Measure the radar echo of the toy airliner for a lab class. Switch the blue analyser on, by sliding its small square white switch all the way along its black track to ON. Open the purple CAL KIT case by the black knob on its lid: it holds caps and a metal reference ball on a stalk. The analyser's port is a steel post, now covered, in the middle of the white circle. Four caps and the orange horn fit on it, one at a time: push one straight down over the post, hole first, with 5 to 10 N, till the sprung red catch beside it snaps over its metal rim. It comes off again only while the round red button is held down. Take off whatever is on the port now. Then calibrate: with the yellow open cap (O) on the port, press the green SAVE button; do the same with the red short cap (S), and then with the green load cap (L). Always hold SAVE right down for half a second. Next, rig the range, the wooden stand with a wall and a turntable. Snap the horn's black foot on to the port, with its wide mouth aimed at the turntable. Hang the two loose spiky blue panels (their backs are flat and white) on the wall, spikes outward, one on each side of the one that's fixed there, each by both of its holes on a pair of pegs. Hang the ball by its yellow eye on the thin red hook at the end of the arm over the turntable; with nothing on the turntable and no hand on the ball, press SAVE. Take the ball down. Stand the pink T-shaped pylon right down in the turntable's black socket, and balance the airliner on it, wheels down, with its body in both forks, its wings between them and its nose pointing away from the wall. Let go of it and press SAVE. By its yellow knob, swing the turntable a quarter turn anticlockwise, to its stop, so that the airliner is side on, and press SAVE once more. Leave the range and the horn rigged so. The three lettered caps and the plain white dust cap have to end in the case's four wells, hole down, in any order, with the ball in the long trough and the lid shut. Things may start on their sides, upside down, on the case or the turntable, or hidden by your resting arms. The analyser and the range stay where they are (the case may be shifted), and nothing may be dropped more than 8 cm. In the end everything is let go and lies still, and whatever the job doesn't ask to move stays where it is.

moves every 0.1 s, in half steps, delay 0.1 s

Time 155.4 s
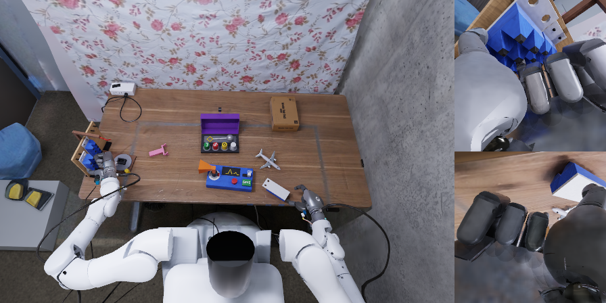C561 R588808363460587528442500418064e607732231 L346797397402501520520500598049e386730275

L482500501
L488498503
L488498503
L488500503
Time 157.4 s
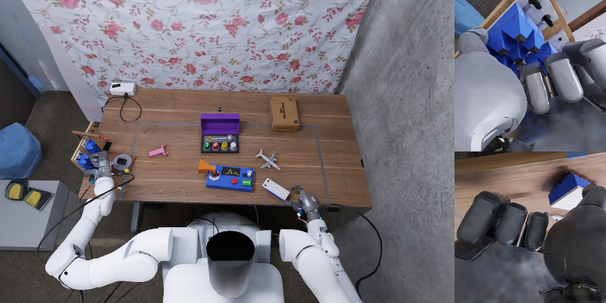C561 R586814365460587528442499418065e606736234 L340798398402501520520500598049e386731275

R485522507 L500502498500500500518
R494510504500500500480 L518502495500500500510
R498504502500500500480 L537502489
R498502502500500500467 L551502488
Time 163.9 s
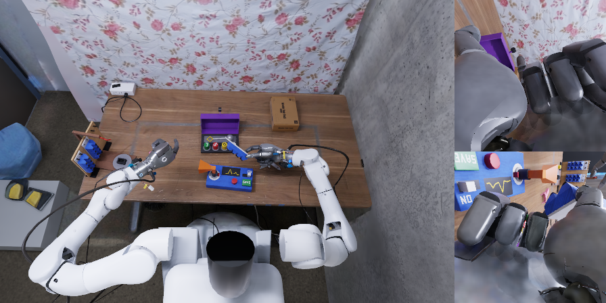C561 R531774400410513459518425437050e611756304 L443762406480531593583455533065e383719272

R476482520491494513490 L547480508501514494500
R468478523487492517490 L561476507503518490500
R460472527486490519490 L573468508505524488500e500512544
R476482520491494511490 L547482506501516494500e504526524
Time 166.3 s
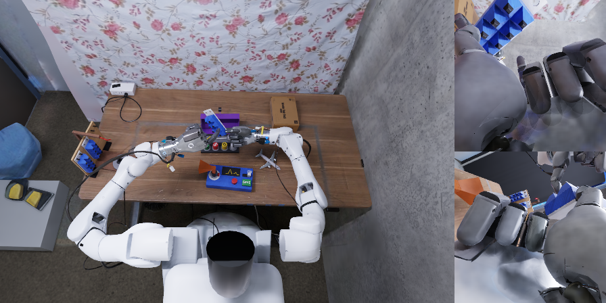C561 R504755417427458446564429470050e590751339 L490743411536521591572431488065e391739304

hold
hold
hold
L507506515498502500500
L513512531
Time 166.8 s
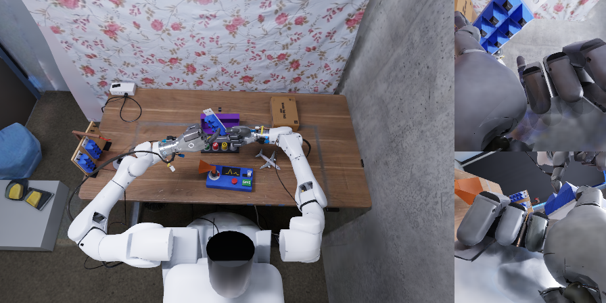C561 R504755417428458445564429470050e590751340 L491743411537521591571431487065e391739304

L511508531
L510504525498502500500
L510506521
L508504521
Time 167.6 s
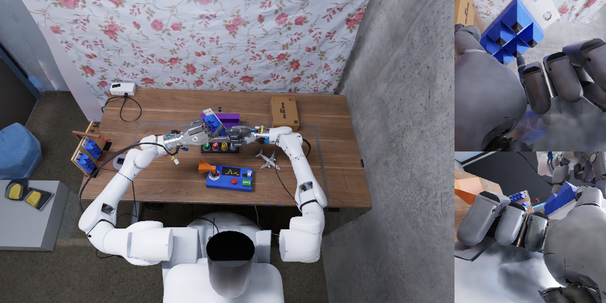C561 R504755417428458445564429470050e589751340 L494747420538523590572431488065e396743313

L505502514
L503502510
L502500504498500500479
L500500500498500500479
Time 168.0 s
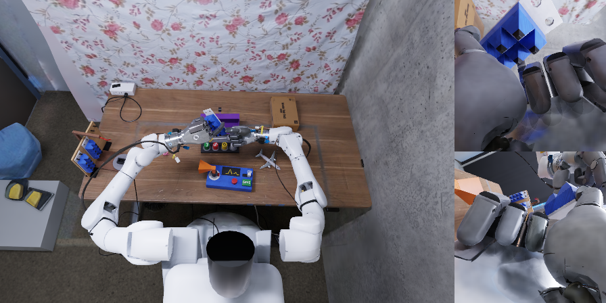C561 R504755417428458445564429470050e589751340 L495747422538523590572431488061e397744315

L500498500500500500491
hold
hold
hold
L498498500500500500476
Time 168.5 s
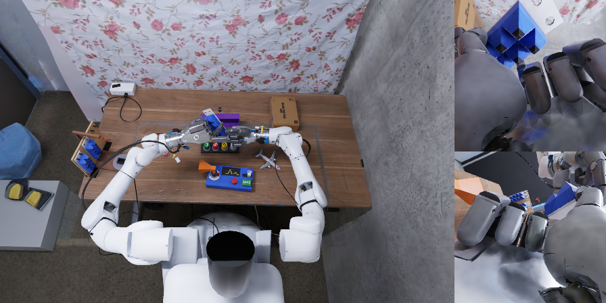C561 R504755417428458445564429471050e589751340 L495747422538524589571431488051e397744315

L498498500500500500476
L498500500500500500476
L500500500
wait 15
R500500500500502500509
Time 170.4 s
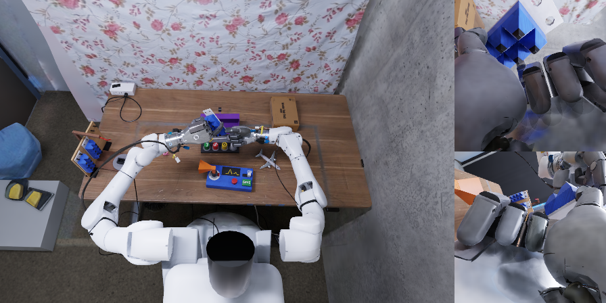C561 R504755417428458445564429471050e589751340 L495747422538524589572431488051e397744315

hold
hold
hold
hold
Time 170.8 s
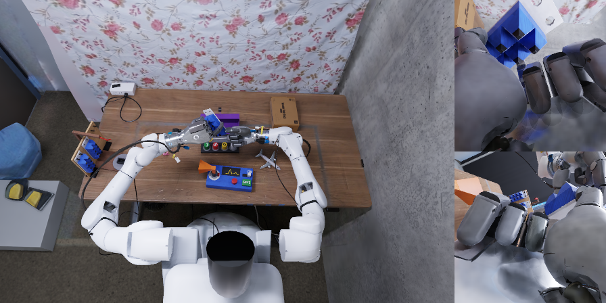C561 R504755417427458446564429470050e590751339 L495747422538524589571431488051e397744315

R500500500502500500522
R500500500500500500522
R500502500500500500512
hold
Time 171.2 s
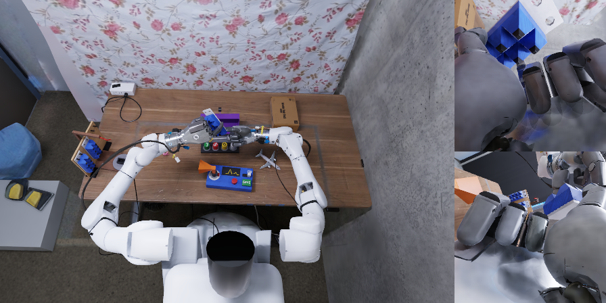C561 R504755417427458446564429470065e590751339 L495747422538524589572431488051e397744315

hold
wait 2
R521514514
R543526531
R541524535
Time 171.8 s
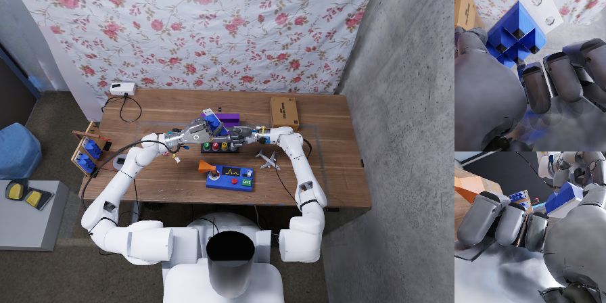C561 R507757418428458445564429470066e589750341 L495747422538524589572431488051e397744315

R539522535
R545524538
R539522535e480452548
R520510520 L472510502499490506490
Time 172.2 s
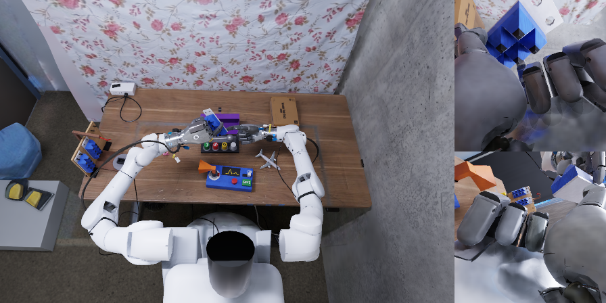C561 R516761425428457445564430470066e586744347 L495747422538524589572431488051e397743315

R504508504 L444520507497478510490
L434520507497476510490
L436520503497478510490
L432522504497476512490
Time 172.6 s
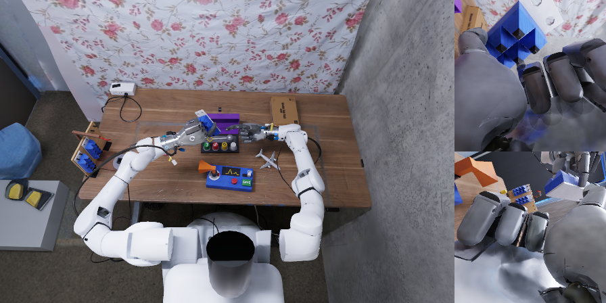C561 R517762426427458446564429470066e585741350 L485751423525528593577436499051e393741309

L436520505497478512490
L438522503495478510490
Re506488505 L432522506495474512490
Re506488505 L436522505497476512490e481470467
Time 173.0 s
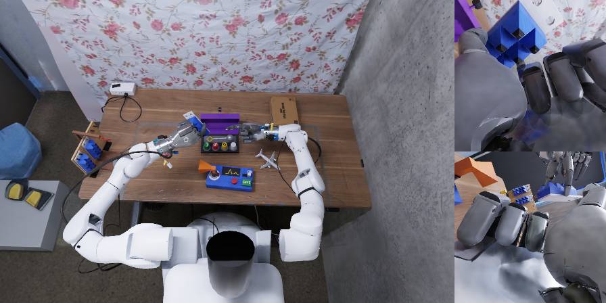C561 R517762427428457446564430470066e586741350 L473756424507532594581443514051e389736301

R498510496 L438520503497478510490
L434524503495476512490
L438522505497478512490
L438520505497478510490
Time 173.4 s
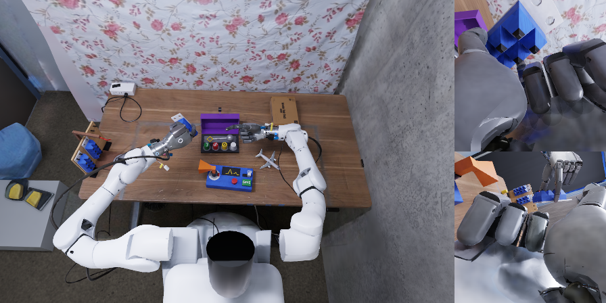C561 R517762426427458445563429470066e586740350 L460761426488535593582450529051e386731295

L432522506497476512490e500506472
L438520505497478510490e504514476
L440518505497476508490
Re504488506 L434520507497474512490
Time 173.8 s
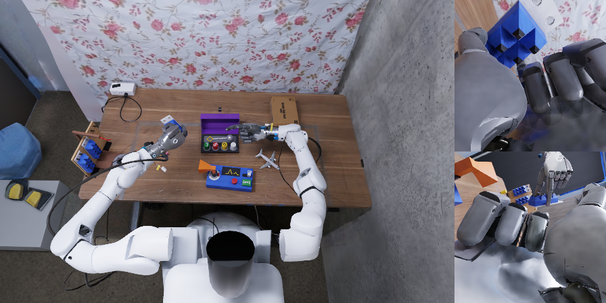C561 R517762426427458446564429470066e587740350 L449765426473535590581457541051e385731291

Re504488506 L438518507497478512490
R498510496 L438518505497478510490
L432520508497476512490e505514490
L438520507497478510490e507518493
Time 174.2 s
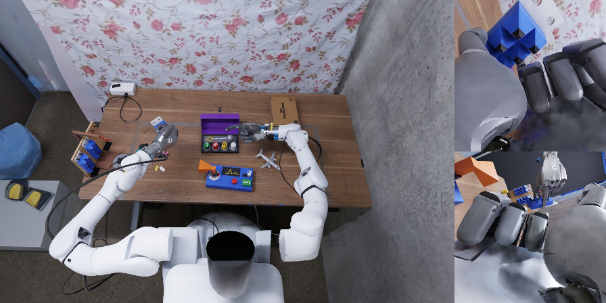C561 R517763426427459445563429470066e588739351 L435770428454534582575466557051e385731289

L440520507497478510490
L433520510497474512490
L438520507497476510490
L440520507497478510490
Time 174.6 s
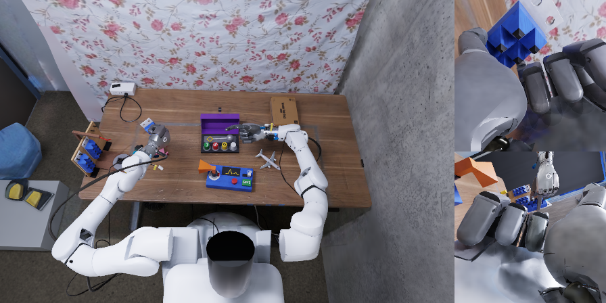C561 R517763426427458446564429470066e588739351 L422775429438532572567474569050e386734289

L435522509497476512490
Re504488506 L439520509497478510490
Re504488506 L440522507497478510490
R500510496 L433522510497474512490
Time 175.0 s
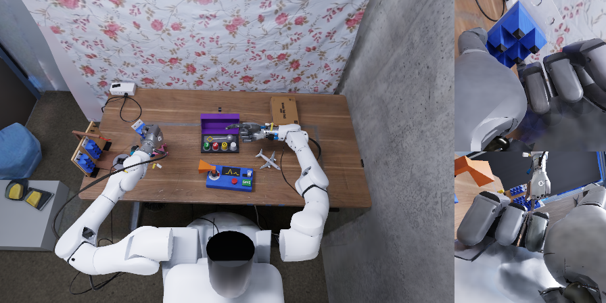C561 R517762427427457446564430469066e588738351 L410779430425528560557481580050e387736290

L439524509497476510490
R502494502 L441522509497478510490
R500498500 L437522509495476512490
L439522509495478510490
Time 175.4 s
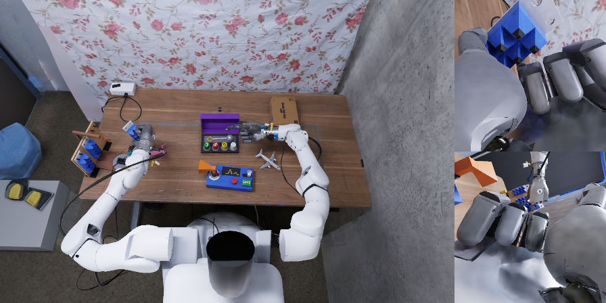C561 R517762426427458446564429470066e588738351 L397784431414523546544487589050e389739294

L441520511497478510490
L435522509497474512490
L441522509497476510490
L443524509497478510490
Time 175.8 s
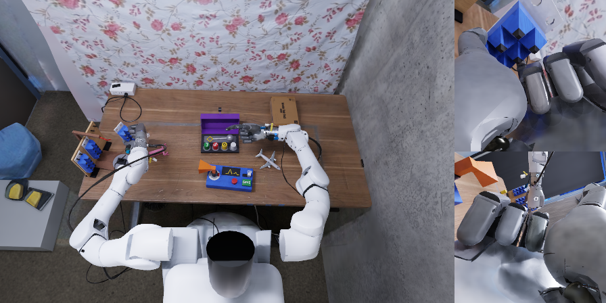C561 R517762426427458446564429470066e589737351 L384789432406516531530493595050e393744299

L435522509497476512490
L439524509497476510490
L441522511497476510490
Re502490506 L443520509497478510490e522508544
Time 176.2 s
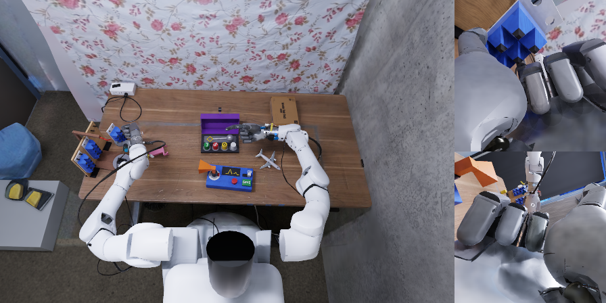C561 R517762426427458446564429470066e589737351 L373793433402510517517497599050e397748305

Re502490506 L449520508497480508490e520504543
R500508496 L462512507499486506490
L471506508498492504490
R500496502 L470502506500494502490
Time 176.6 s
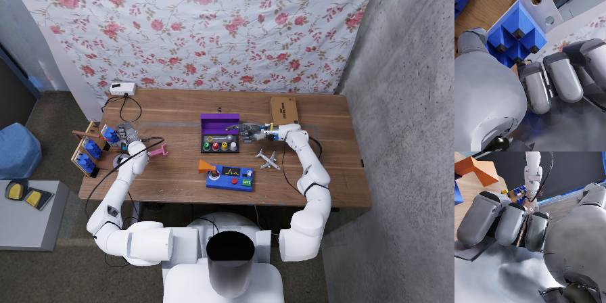C561 R517763426427459445563429470066e589736352 L363797435400504504504500600050e400749313

L472498506
L478498506500496502490
L482498505
L484500505
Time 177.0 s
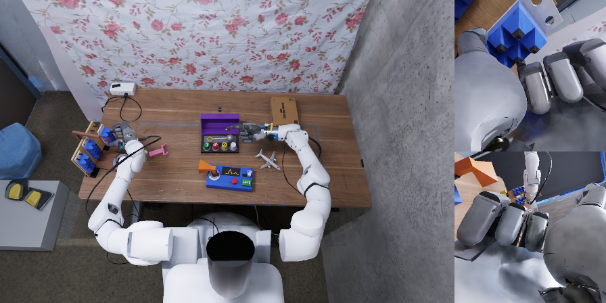C561 R517762426427458446564429470066e589736352 L358798435400503501501501600050e401749315

L484500503500496502490
L484500503
L488498505
L492498503
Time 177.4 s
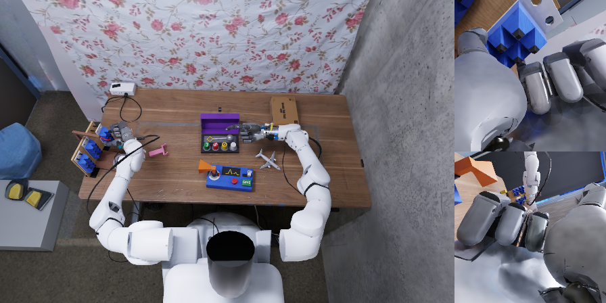C561 R517762426427458446564429470066e589736352 L355798436400502500500501600050e402749316

L496496502
L498496502
L498496502
hold
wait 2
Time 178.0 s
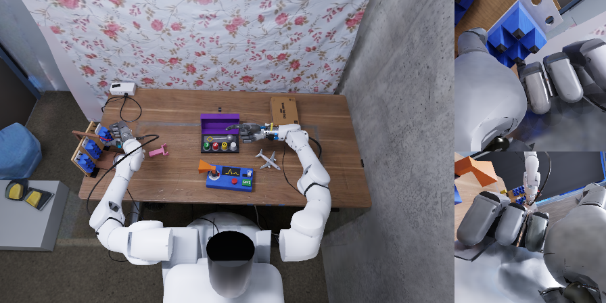C561 R517762426427458446564429470066e589736352 L355798436400502499499501600050e402749317

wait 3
L494500500
L488500503
L486498503500498500490
L486498503
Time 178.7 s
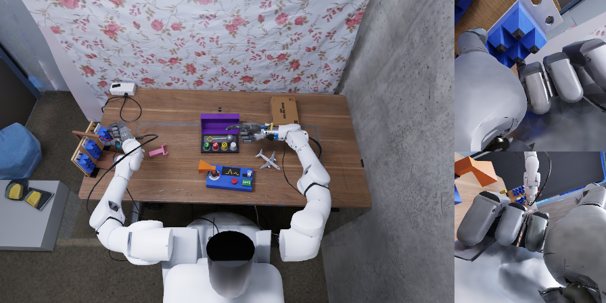C561 R517762426427458446564429470066e589736352 L353798437400502499499501600050e402749317

L486500503
L490500501
L488500501
L486502503
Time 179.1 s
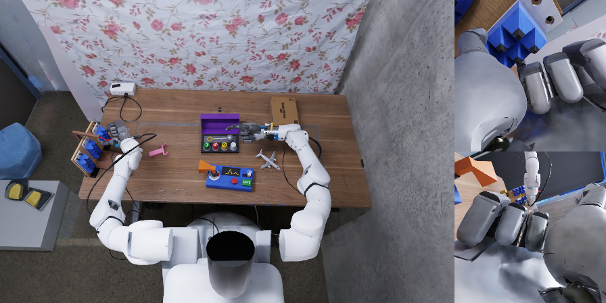C561 R517762426427458446564429470067e589736352 L351798437400502498498501600050e402748318

L486500501
L488502501
L488502503
L488502501
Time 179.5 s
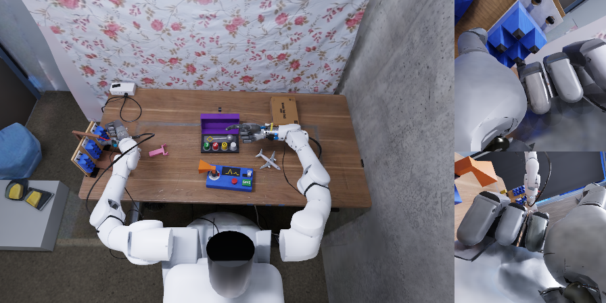C561 R517762426427458446564429470067e589736352 L349799437400502498498501600050e402748318

L496500500
hold
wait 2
R505512488513496493495
R510524475527492484495
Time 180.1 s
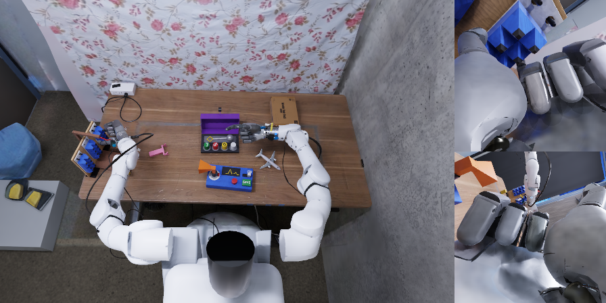C561 R517763426427460445563429469066e590736352 L348799438400502498498501600050e402748319

R511530469533490481492 L500500500500500500506
R507530469533490481494
R505532467531490481491 L498502500500500500517
R507532467533488481494 L498500500500500500517
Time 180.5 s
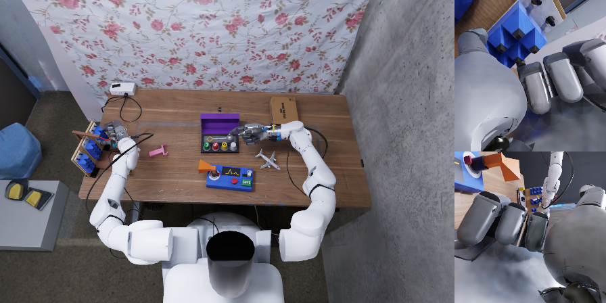C561 R520768421427483434556429456057e595735349 L348799438400502498498501600052e402748319

R505532465533488481492 L520500500500500500510
R505530467533490481494 L540500501
R507530465533490481491 L556504501
R507530463533488483495 L558508501
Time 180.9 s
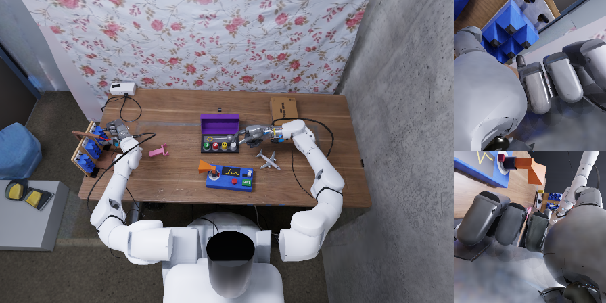C561 R522774416431510428549434444044e602734346 L352798438400502498498500600062e402748318

R505528465531488483492e537482481 L562494493503506486500
R505528467529490484494e537480481 L567480482506510471500
R502520476519492488500 L537474483504506480500
R500518476519492488494 L535470485504506480500
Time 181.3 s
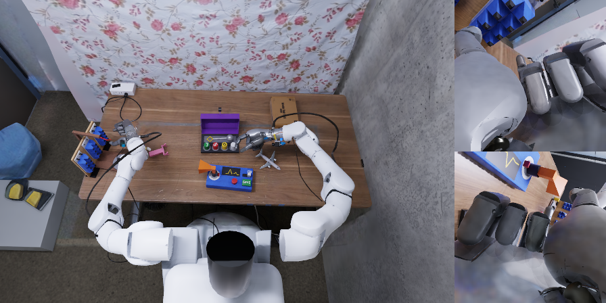C561 R524779411438531428546440434034e608732342 L364797437401512502501499600062e401749315

R504524474525492484494 L553474482503508470500
R504516478519494488500 L539474485502506478500
R500516474519492490494 L537470485502504480500
R502524472525490486494 L553474482500506472500
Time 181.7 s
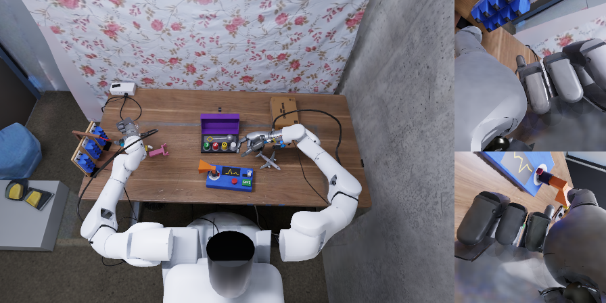C561 R526783406445548432544447427026e614729338 L373791434405530506505495600062e397746308

R502518476519494490500 L541474489500506478500e483484483
R500516476519494490494 L537472491500504478500e485482489
R504524472525492486494 L551472486498504472500
R502516476519492490500 L541474491500504478500
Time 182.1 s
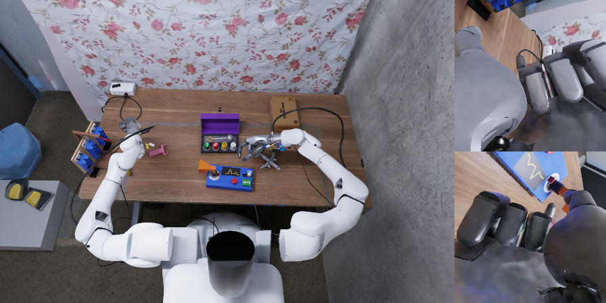C561 R527788403453564439542455421017e618727334 L383787431412547509508495600062e394744306

R500516472519492490495 L542474493500504478500
R504526472525492486494 L555478487496504470500
R502520474519494488500 L544478492498504478500
R498518474519492490500 L542474497498502478496
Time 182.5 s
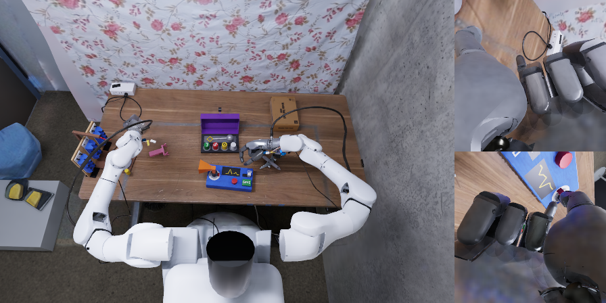C561 R529792399463577448543465417010e622724329 L393782429422562511510495599062e394743305

R504522474525492486500 L560476493496502470500
R502518474517494489500 L548476498496502476500
R500518472517492491491 L546474500496500476500
R502524472525490486491 L558476497494500470500
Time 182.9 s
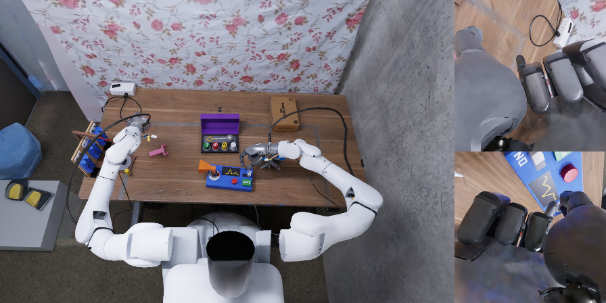C561 R530795395472587459544473414005e625722325 L403778427434575509510497599061e394744307

R502520474519494488500 L548480500496502476500
R498516470517494491500 L546480500496500476500
R504522472525492488500 L560482497494498470500
R502520474519492490500 L550484502496498476500
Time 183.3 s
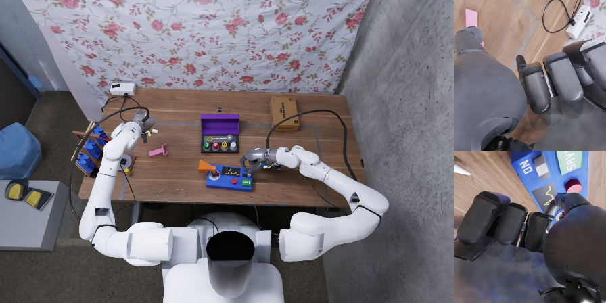C561 R531799392481594470545482413000e628721321 L412775426446584506510499599061e396745310

R498520470517492491500e508506473 L550484504494498476500e503494518
R502522474523492486500e509504469 L562486501492498471500e504494522
R500516474517494491500 L550488502492498479500
R498514474517494491500 L554492503492498479500
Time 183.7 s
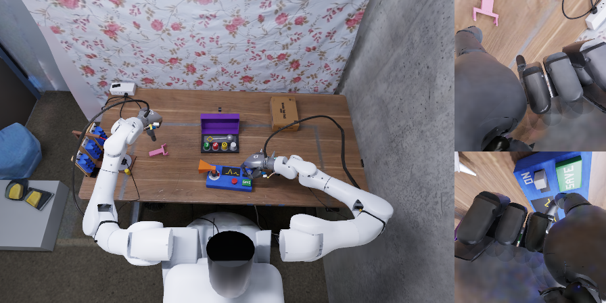C561 R533804387492599486549492413000e630720315 L425772426465594501509503600061e398745314

R504520476525494488500 L569494504492496473500
R499520470519494490500 L561494505494496476500e505498516
R494512474506496496500 L561498507492496477500e501492516
R495504490 L565500507490496477500
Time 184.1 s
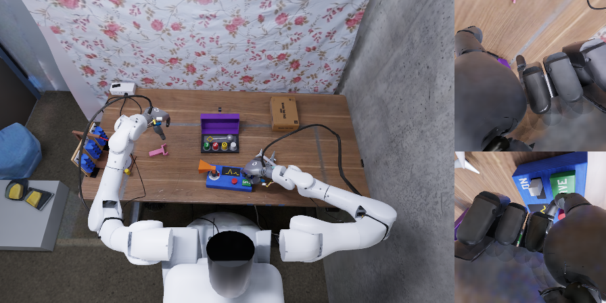C561 R534807383500600500552500415000e631719311 L436770427481598495507506600060e401747318

L567502506492496477500
L571506508492496477495
L573510510492494477495e515506517
L579512511492494477500e515504517
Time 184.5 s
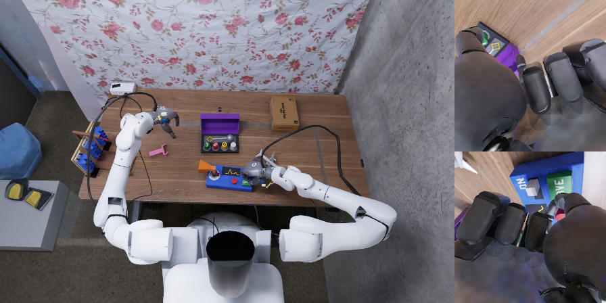C561 R534807383500600500552500415000e631719311 L449771429497599489504511599057e404748322

L547510506495496488500
L549512508497496488500
L559516513497494484500
Re499510492 L575524514495494482500
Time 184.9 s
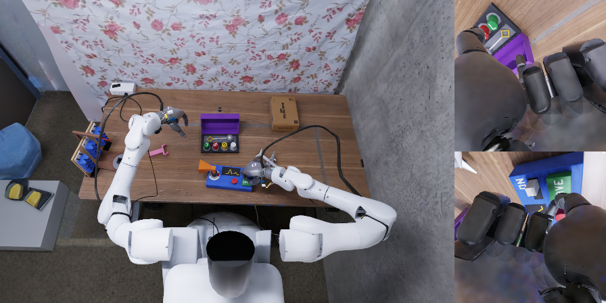C561 R534807382500600500553500415000e631720311 L460773431508599486501514599055e407749324

Re499510492 L549516510495496488500e515506511
L547520512497496490500e513504509
L552526518499494492500
L570536516499494490500
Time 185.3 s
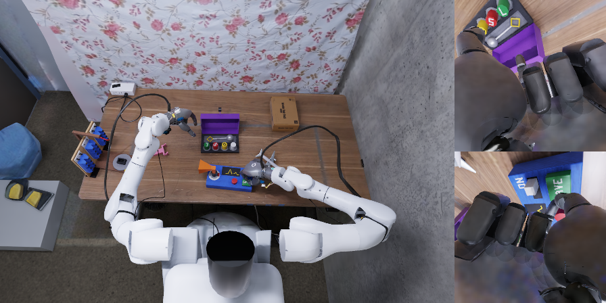C561 R534807382500600500553500415000e631721310 L470776434517597485498516599055e412752326

L549524508499496492500
L545528510500496494500
L550536518501494494500
L568546516501496492500
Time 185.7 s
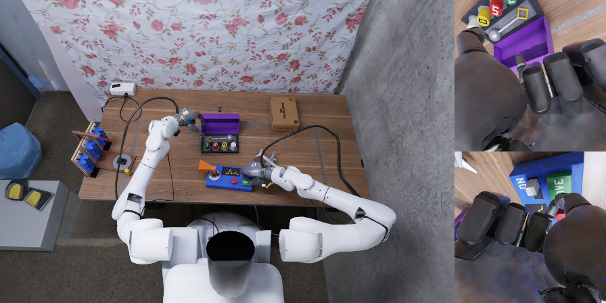C561 R534807382500600500552500415000e631721310 L478781437521597486495515599055e417755327

L545530508
L541534509500496498500
L546540518504494498500
Re499510492 L562550517504496496500
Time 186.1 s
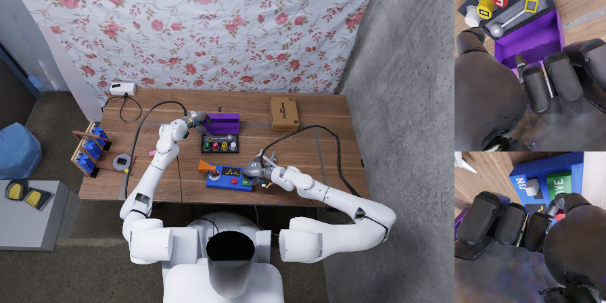C561 R534807382500600500553500415000e631721310 L488788440525596489492513599055e424758328

Re499510492 L541536509
L537538509502498500500
L544544518508496499500
L553552516506496500500
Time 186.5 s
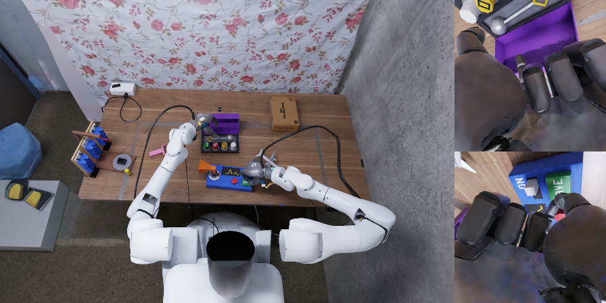C561 R534807382500600500553500415000e631722309 L497795444526596494490509599055e430760329

L539540507
L531532507502498502500
L525526514506498501500
L529528508504498500500
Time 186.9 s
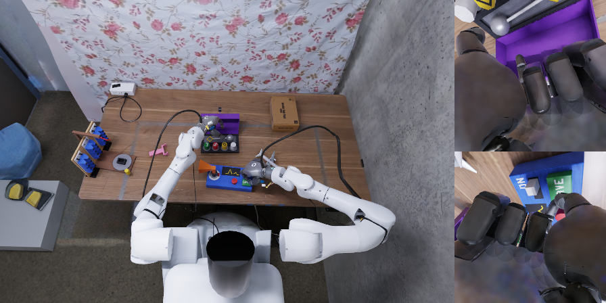C561 R534807382500600500552500415000e631722309 L503802447526597497488506599055e435762330

L522524504504500500500
Re497512490 L518518504
Re497514490 L514516503502500502500
L514514503
